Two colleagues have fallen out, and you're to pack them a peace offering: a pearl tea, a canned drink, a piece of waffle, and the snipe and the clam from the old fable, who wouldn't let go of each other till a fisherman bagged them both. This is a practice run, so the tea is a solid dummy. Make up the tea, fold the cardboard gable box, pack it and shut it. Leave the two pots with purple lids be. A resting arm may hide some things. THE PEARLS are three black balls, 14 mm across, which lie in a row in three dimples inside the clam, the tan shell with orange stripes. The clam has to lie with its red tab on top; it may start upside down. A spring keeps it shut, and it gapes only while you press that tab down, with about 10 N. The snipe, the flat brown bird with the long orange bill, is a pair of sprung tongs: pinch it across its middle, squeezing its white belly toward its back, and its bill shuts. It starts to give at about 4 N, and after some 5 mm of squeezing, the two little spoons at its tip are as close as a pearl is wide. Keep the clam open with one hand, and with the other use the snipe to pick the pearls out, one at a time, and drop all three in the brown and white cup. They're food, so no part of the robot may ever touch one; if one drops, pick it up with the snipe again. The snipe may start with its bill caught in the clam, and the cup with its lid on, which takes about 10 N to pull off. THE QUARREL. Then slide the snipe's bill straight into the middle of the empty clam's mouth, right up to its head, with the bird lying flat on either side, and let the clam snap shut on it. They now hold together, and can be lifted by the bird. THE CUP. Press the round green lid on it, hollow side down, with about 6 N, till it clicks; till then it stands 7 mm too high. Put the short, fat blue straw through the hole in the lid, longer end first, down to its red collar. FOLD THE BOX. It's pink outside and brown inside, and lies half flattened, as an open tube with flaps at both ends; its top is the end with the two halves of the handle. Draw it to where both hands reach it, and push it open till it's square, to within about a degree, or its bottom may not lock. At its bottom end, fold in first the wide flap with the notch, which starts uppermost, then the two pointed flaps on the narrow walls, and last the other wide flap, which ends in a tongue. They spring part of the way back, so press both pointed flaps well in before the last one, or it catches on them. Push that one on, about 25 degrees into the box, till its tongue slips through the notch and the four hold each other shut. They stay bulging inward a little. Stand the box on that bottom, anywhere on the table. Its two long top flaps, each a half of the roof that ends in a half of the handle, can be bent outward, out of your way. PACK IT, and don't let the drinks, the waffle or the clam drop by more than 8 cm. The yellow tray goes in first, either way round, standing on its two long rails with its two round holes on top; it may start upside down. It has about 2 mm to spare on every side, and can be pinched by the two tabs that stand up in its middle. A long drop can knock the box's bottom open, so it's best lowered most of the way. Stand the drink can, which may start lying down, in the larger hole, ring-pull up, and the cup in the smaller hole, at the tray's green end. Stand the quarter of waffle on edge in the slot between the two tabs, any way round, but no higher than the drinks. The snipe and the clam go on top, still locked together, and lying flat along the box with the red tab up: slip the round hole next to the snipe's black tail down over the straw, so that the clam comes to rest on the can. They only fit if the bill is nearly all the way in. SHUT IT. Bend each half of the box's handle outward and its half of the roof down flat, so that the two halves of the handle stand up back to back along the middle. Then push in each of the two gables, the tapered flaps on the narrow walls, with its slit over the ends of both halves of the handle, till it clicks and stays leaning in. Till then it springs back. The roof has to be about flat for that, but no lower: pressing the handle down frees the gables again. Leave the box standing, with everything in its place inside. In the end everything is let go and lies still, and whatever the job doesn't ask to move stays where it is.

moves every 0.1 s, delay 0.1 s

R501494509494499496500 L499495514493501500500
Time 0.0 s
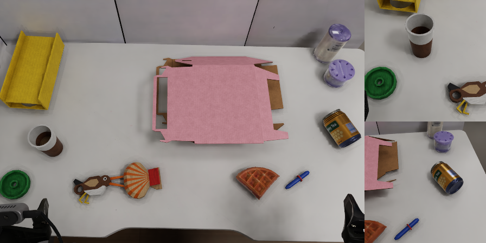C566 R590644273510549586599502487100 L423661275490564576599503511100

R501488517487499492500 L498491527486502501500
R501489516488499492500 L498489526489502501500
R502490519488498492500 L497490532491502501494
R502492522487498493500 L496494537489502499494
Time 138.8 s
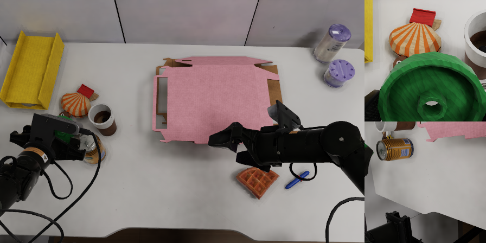C566 R526659302425565517563576487096 L430684323504570572596517479077

R490491498486504507500 L530474499510505485490
R490490498485504508500 L533473497511506485490
R489490499484505508500 L535471495511507484490
R491491499486504507500 L529474496510505486490
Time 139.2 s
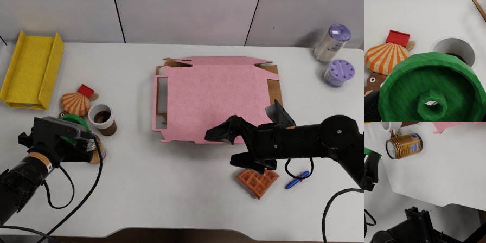C566 R523657302422561512556578471096 L439678322517561577597504475077

R490490499485504507500 L531472495510505484490
R489488499483504508500 L535471493510507483490
R491490499486503507500 L529474495508505485490
R491489499485503508500 L530472493508505483490
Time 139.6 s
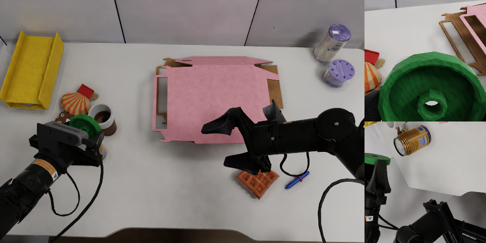C566 R520655303418557508548575455096 L449672320531552580595491469077

R490488499483504508500 L533470491509506482490
R491489499486503507500 L527474493508505484490
R491488500485503507500 L529473492507506483490
R490487500483503508500 L532471490507507481490
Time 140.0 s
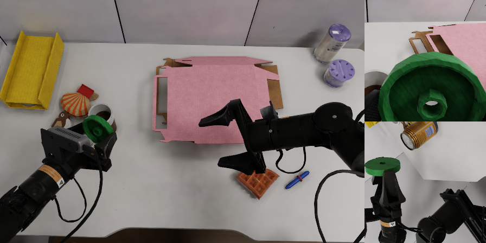C566 R518653304415552504540570441096 L458666317543541581590478463077

R491488500486502507500 L527474491506506484490
R494491498491501505500 L528473489506507483490
R497494497496499503500 L532472487505508481490
R498495497 L526476489505507484490
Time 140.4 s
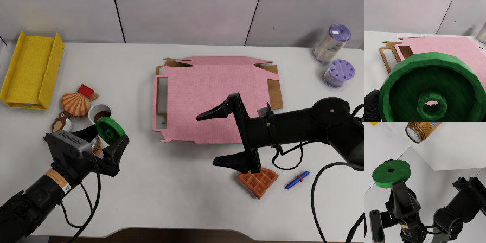C566 R516651305412548502533564431096 L467661313554531578583465456077

R498495497 L528476489503507483490
R498495497 L532477488502509481490
R498495497 L526482490501507485490
R498495497 L528483491499508484490
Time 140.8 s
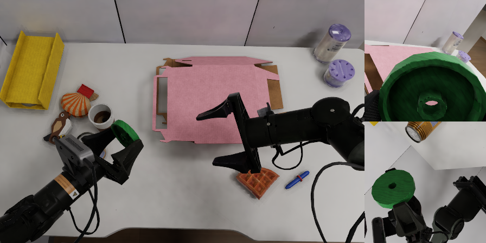C566 R516651305412547501533564430096 L477655309565518574572453449077

R498495497 L533485490497510483490
R499496498 L542490492493513483490
R499498499 L544492497492512485490
L540493501493510487490
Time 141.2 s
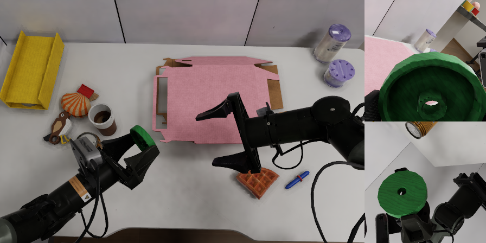C566 R515650304411546500533564430096 L485655306573514567560441446077

L534495500495509490490
L528496500496507492490
L524496499497507493490
L521495499498506494490
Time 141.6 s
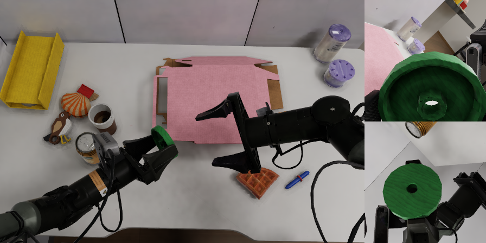C566 R515650304411546500533563430096 L496657306580513559549430449077

L518494498499505495490
L517493498499505495490
L515493499500504495490
L514493499500504495490
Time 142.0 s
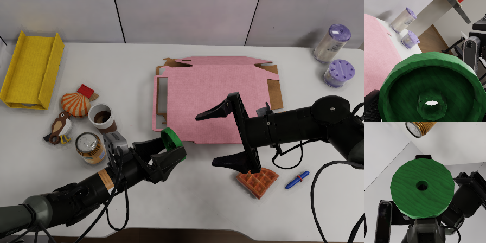C566 R515649304411546500533563430096 L500659306582514555546426450077

L514493499500504496490
L513492499500504496490
L511490499501503496490
L508490499502502497490
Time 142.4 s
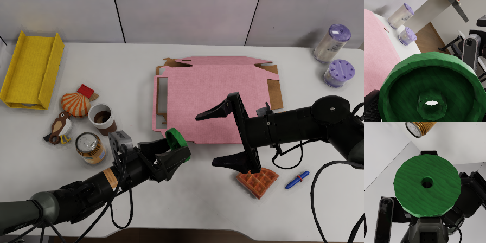C566 R515649304411546500533563430096 L502660306584514553544424451077

L507489499502502497490
L506489500502502497490
L506489500502502497490
L505490500503502497490
L505490500503501497490
L505490501503501497490
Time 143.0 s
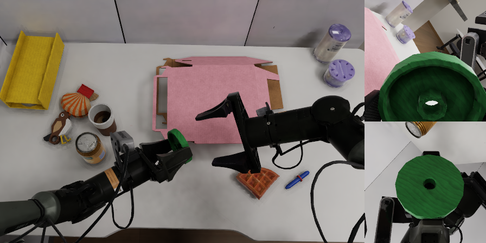C566 R515649304411546500533563430096 L503660305584514552543424451077

L505490500502502497490
L505491500502501498490
L505490500502501498490
L505490500502501498490
L504491501502501498490
L504490501502501498490
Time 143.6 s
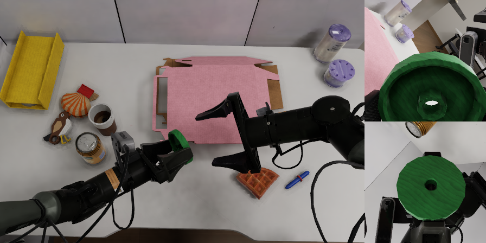C566 R515649304411546500533563430096 L504660305584513552542424451077

L504490501502501497490
R495503500 L504490501502501497490
R491507500 L504490502502501498490
R490508501 L504490502502501498490
R493507502500501500500 L504490502502501498490
R494508502 L504491501502501498490
R494509502 L504491501502501498490
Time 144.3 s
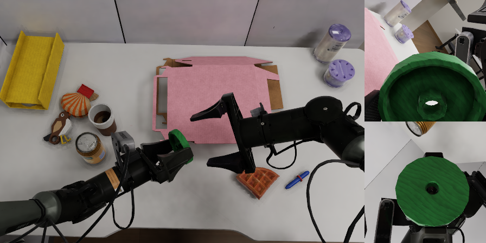C566 R513650304411545499533564430096 L504659305584513552542424451077

R493510501499501499500 L504491501502501498490
R493510501 L503491501502501498490
R493510501 L503491501502501498490
R496508501 L503492501502501498490
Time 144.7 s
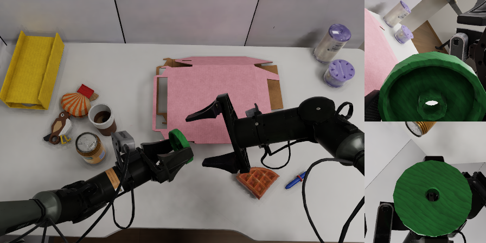C566 R510652305411545498533563430096 L504659305584513552542424451077

R498506501 L503492501502501498490
R500505500 L503492501502501498490
R500505500 L503492501
R500505500 L503493500
R500505500 L503493500
R500505500 L502493501
R501505500 L502493501
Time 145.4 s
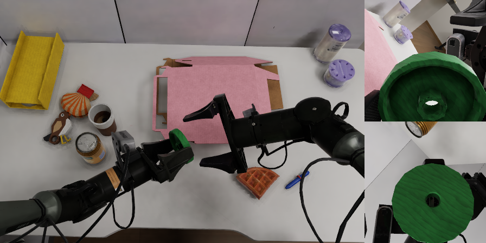C566 R509653305411545498533563430096 L504659305585513552542424450077

R501504500 L502493500
R501502500 L503493500
L503493501
L502493501
L502493500
L503493500
L503493500
L502493501
L502493501
L502493501
L503493500
R495504499499500501500 L503493500
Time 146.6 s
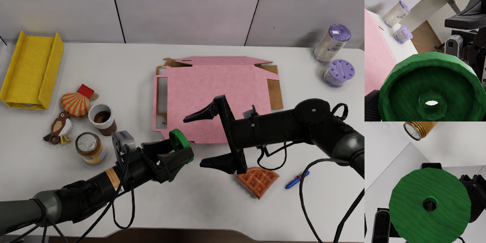C566 R509654305411546499533563429096 L504659305585513552542424450077

R490506499 L502493501
R488508499 L502493501
R489507499 L502493501
R490506500 L503493500
R493504500 L503493500
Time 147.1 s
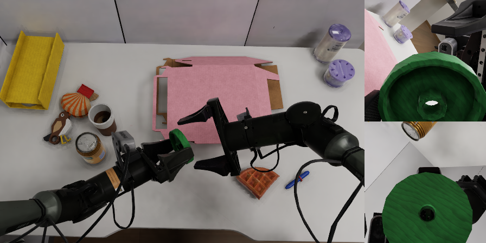C566 R506656304411545499533562429096 L504659305585513552542424450077

R493503500 L502493501
R493503500 L502493501
R492504500 L502493501
R493503500 L503493500
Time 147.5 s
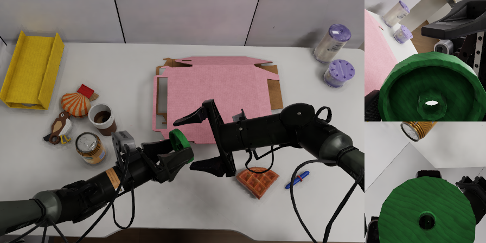C566 R504658304411545499533562429096 L504659305585513552542424450077

R496501500 L503493501
R498500500 L502493501
R499500500500500501470 L502493501
R499500500500500500470 L503493500
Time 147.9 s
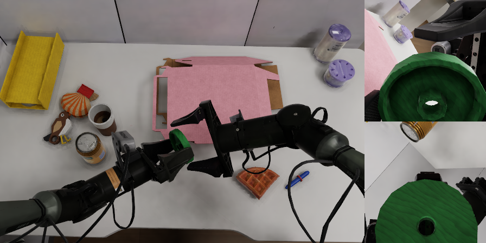C566 R503658304411545499532562429090 L504659305585513552542424450077

R499500500500500500483 L503493501
R499500500500499500491 L502492501
R499500500500499500491 L502492501
R499500500500499500491 L502492501
L503492501
L503492501
L503492501
L502492501
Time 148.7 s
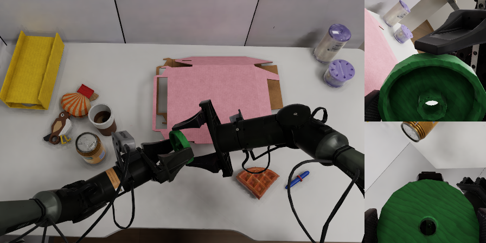C566 R503658304411545499532563429076 L504659305585513552542424450077

L502492501
L502492501
L503492500
L503492500
L502492501
L503493500
L503492500
L502492501
L503493500
L503492500502501498520
L502492501502500498520
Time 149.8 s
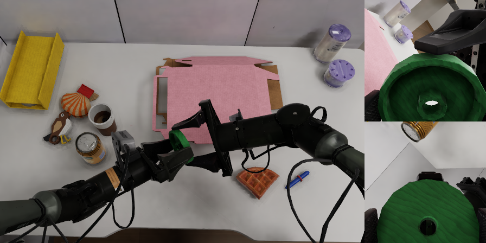C566 R503658305411545499533563429076 L504659305585513552542424450079

L489493494502500499514
L475494487502499500500
L464495481502499501500
L463503494503496508500
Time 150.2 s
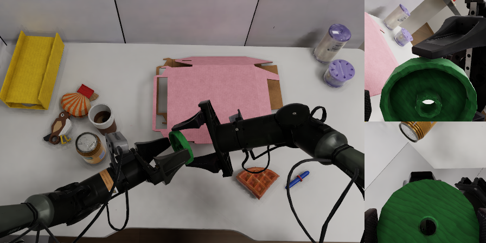C566 R503659304411545498533562429076 L501658304584512553542424450095

L467509508504492515500
R504508493505499495490 L471515521504489521500
R508518486511496489490 L472518526504488523500
R512528486515494484490 L472516530504488524500
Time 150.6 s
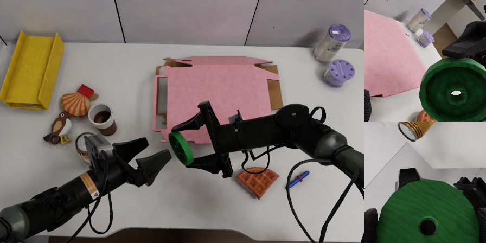C566 R503660303412547497535563431076 L489661306577522560557434451095

R515532490518493482490 L471513531504489523500
R514533497519493482490 L468512529503489524500
R512533502520492483490 L467512526501490524500
R510533506520491483490 L465511522499491524500
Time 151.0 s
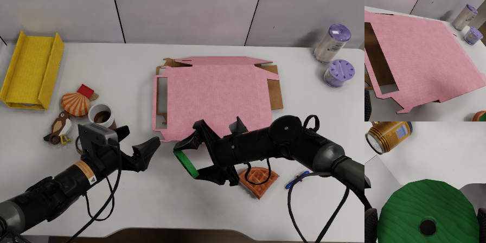C566 R506669298422563499553565446076 L480667315562539569577453457095

R510533508520490483490 L463511519498491524500
R509534510520490484490 L461510514496492525500
R508533511520489484490 L460509511494493525500
R506531512520489485490 L460508506492495524500
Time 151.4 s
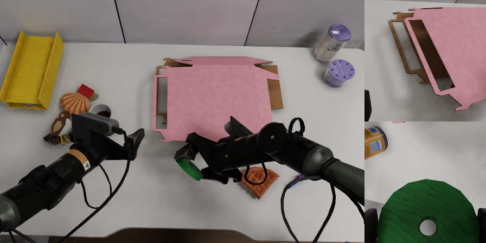C566 R508679299433574503570564467076 L468671321542555572591475466095

R505530513521489485490 L460508501490497523500
R504529514521488486490 L461506494488499522500
R503528514521488486490 L462505490486500521500
R502526514521487487490 L465502483484503520500
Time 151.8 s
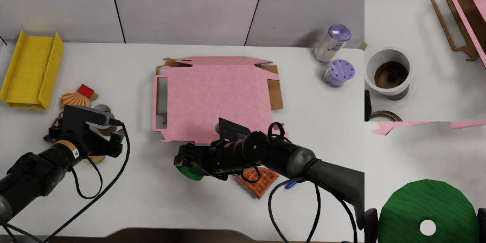C566 R508689301444582510582556490076 L456675322523572566596496471095

R501524514521487487490 L467501478482504518500
R498522514521486488490 L472498471480507515500
R496519514522486489490 L475495466479509512500
R491515513521485492490 L481491462479511509500
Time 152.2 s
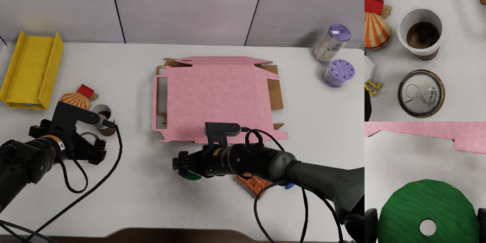C566 R508697304454587518589544514076 L445675315510587549594508466095

R487511513521483495490 L485489459479513507500
R483509510521482496490 L490486456479515504500
R481507509521482497490 L493483454479516502500
R478504507521482497490 L497487467486512501500
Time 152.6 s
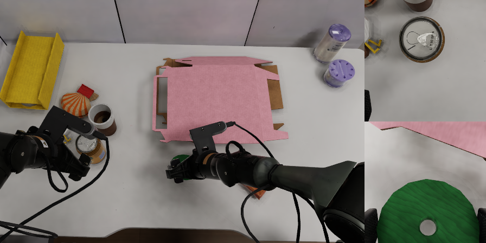C566 R505702306457586527587532539076 L439672303508596526587506452095

R477503505521481497490 L500492481492507500500
R474502503520480499490 L500496492497502499500
R472500502519481501490 L500496497
R469498499519480503490 L501497498
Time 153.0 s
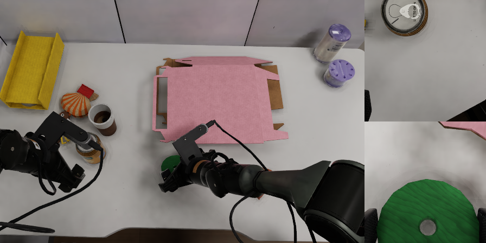C566 R499706306454583532576518562076 L439670297509598516583502445095

R467497495519479504490 L501497498
R468498493517481505490 L501497498
R471498492514484505490 L501497498
R475498493512486505490 L501497498
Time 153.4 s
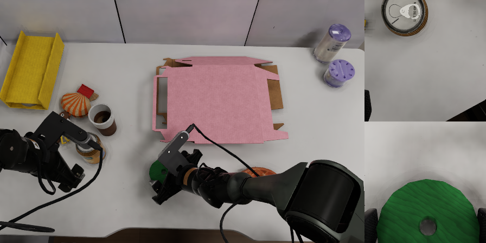C566 R491708303446577534560507579076 L439670297509598516583501445095

R480496496509490505490 L501497498
R486498500507494505490 L501497498
R489500502505497504490 L500498498
R491502503504498504490
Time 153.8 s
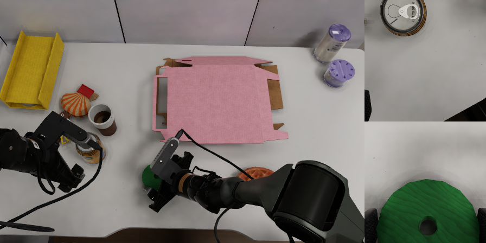C566 R487710301442574533552502585076 L439669297510598516583501445095

R492502503503498504490
R492502503503498504490
R492501503503499504490
R493500504503500504490
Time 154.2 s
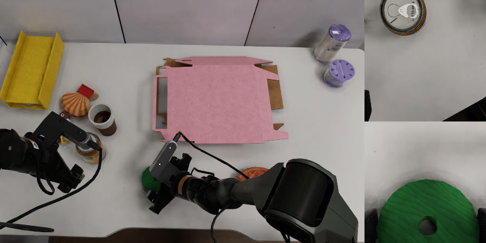C566 R486713301441574533550501587076 L439669297510598516583501445095

R494499503502500504490
R496499503502500503490
R497499502
R497498502
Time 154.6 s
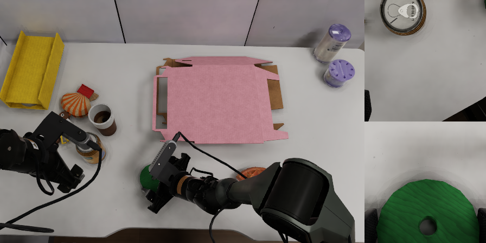C566 R485713301440572534550501587076 L439669297510598516583501445095

R497499502
R497499502
R497498502
R498499502
R498499502
R498499502
R497498502
R498498502
R498499501
R498499501
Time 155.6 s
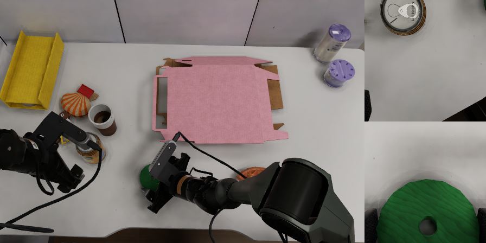C566 R485713301440572534550501587076 L439669297510598516583501445095

R498499501
R498499501501500501521
R498498501501500501521
R509488497500500501513
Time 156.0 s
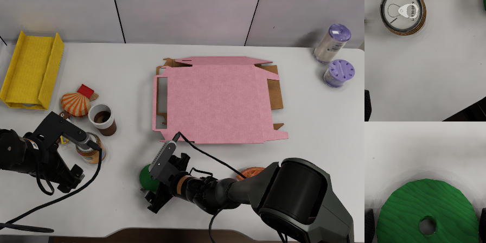C566 R485713302439572534550501587082 L439669297510598516583501445095

R518476493
R524471491
R529470499499505502493 L510508507499499501500
R533472507497510502493 L521517514499497501500
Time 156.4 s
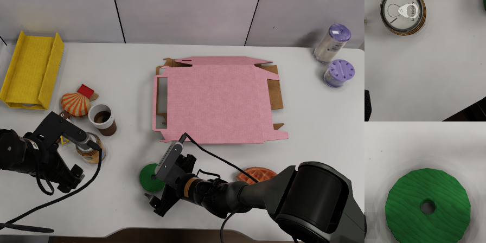C566 R490708299439572534549501587094 L439669297510598516583501444095

R537473513495513502500 L528524521498495502500
R527480511496510502500 L520519519499495502500
R529482510495511502492 L522520516500496502500
R533482510495513502492 L526520515501497502500
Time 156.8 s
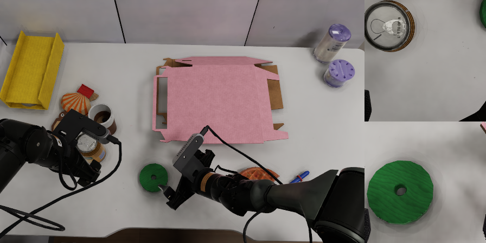C566 R499701302442572538559505581088 L446675300508599513585500447095

R539480511495514502495 L533524517502497502500
R531485509496511502500 L525519514502497501500
R532486507495512502491 L527519511502497501500
R535486505495514503492 L530521509
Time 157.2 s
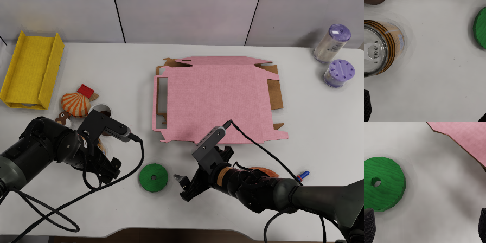C566 R509696304446573541569510572079 L455681303506599513586501450095

R541484505495515503500 L536525508
R531488504496511502500 L527518508
R530491501496512503491 L528518505
R533492499496513503491 L532519503503499499500
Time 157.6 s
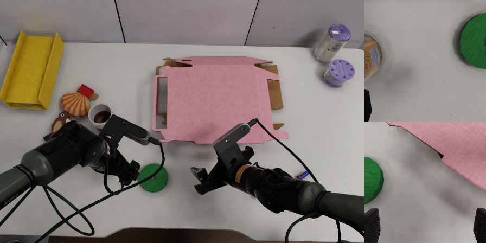C566 R520692306450574545578515561072 L463688303505599512587502451095

R539491497495515503500 L539524501
R529493498496512503500 L530518502
R528495497495512502493 L529518499
R530497497495513502493 L532520495502500498500
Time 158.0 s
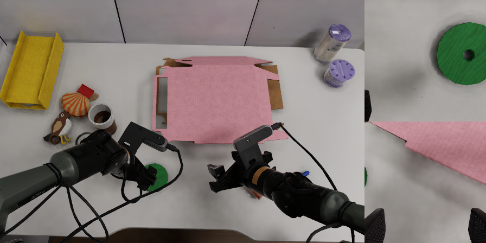C566 R529690305455575548584519550064 L472695302504599513588502452095

R535497496494515502500 L537524492
R526498496495512502500 L529518495
R529499495493515503494 L518509500
R535499495492519503494 L510503503
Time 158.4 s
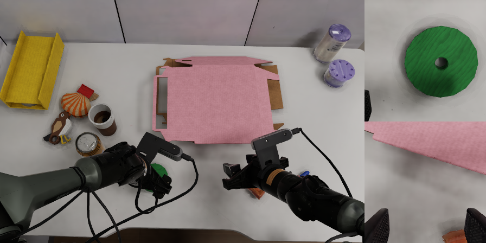C566 R538689303460577549590522537058 L480701298505599513588502452095

R541501495490523503492 L507501504
R542504495488524502494 L507501503
R540506496488524501493 L507501503
R539507497488523500495 L507501503
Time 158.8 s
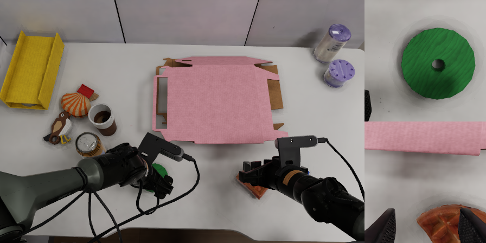C566 R550689302470582549595528512048 L481701298505599513588502453095

R536508499488522500494 L506501504
R534507501487522500500 L506501504
R530507504487522500500 L506501504
R529509504485522501500 L506501504
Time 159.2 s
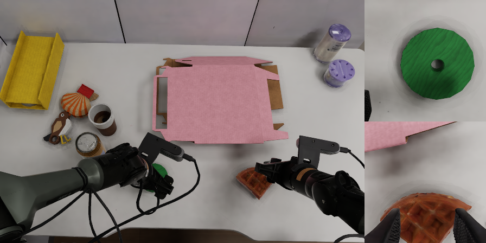C566 R561692302482589542595527485041 L481701298505599514588502453095

R527511504485522501495 L506501503
R527511504484521500495 L505501502
R525511504484521501500 L503501501
R526512503484522501500 L502501501
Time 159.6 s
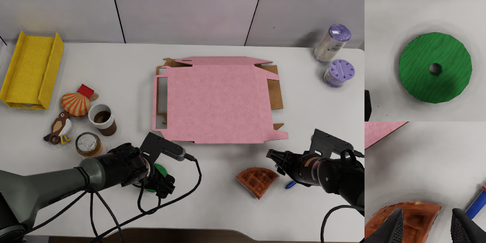C566 R569695303490595530588523458037 L482702299505599514588502452095

R527512501484521501500 L502501501
R526512499484522501500 L502501501
R518507498489515501500
R516506497491514501495
